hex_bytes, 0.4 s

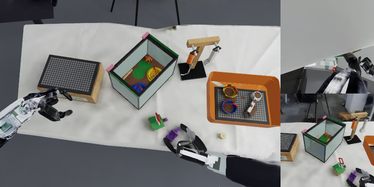R 119 755 146, -59 24 77, -79 2 -61, 65, tips 19 -17 149, 14 65 149, 0 30 93, -13 21 91, -33 33 92. L -230 661 221, 76 64 11, -15 0 99, 33, tips 19 9 148, 29 64 138, 28 31 78, 40 30 74, 52 31 72. Camera 770, 0 93 37, 100 0 0

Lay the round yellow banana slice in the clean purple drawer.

64480371E7F17FA7F64148008008008008008008008008008008008008008008008008008008008008009D6800800800800800800800800800800800800800800800
